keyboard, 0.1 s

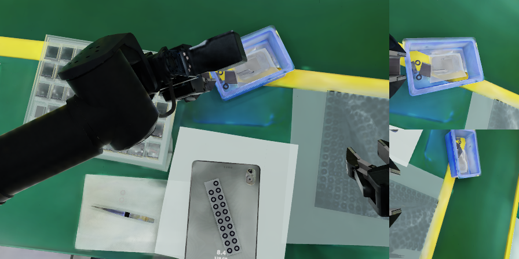R 274 757 133, -15 77 63, 97 0 23, 44. L 16 818 288, 42 86 30, 27 19 -94, 24. Camera 912, 0 97 22, 100 0 0

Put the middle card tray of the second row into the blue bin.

L> d18 w8 i1 q2 x3
